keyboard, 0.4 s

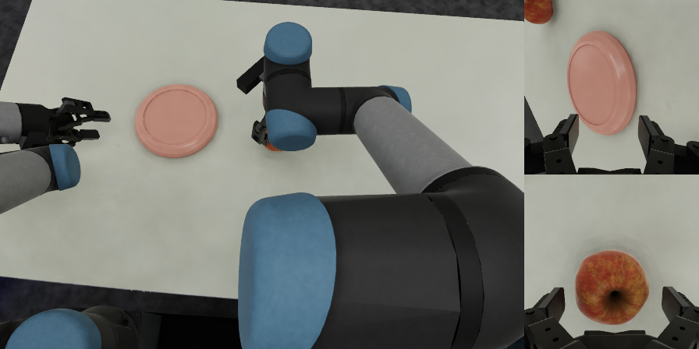R 50 819 430, 0 100 0, 68 0 73, 85. L -333 775 409, 67 67 33, -60 75 -30, 52. Camera 890, 2 93 36, 100 -2 0

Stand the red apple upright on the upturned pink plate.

R> f11
